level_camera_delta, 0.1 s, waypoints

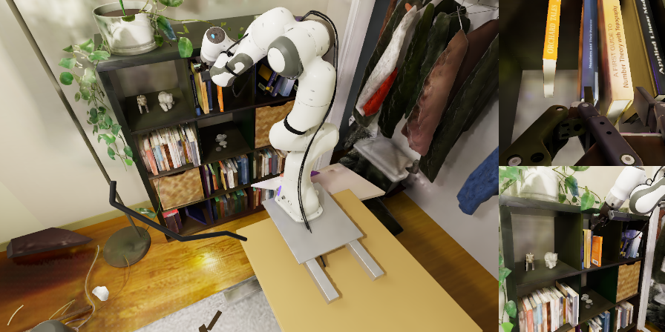R -213 598 1279, -26 71 66, -93 -1 -36, 44. Camera 1211, 0 70 71, 100 0 0

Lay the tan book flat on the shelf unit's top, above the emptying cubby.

R489499498497498498499
